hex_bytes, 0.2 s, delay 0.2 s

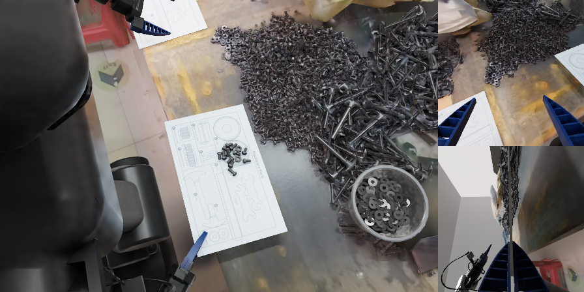R -41 870 52, 47 10 88, -4 99 -10, 3. L -137 766 613, 81 58 -6, -7 1 -100, 102. Camera 947, 0 95 31, 100 0 0

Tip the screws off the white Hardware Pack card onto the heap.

8467E88E97EE78C810FFF800800800800800800000
